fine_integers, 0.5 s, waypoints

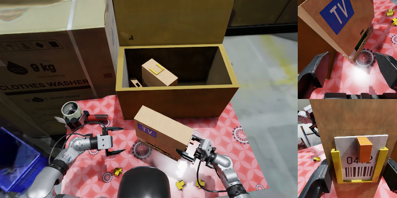R 267 -134 170, 49 87 0, 87 -49 -3, 72. L 280 116 173, 28 -88 -39, -91 -11 -40, 79. Camera 3 0 899, 55 1 -83, 0 -100 0
26686,-13368,17014,-15840,-8954,-15579,7231,28006,11614,17315,15085,-17415,14111,7871

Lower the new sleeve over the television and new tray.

26839,-13263,15827,-15476,-9103,-15937,3109,27991,11619,17315,15083,-17425,14102,7980
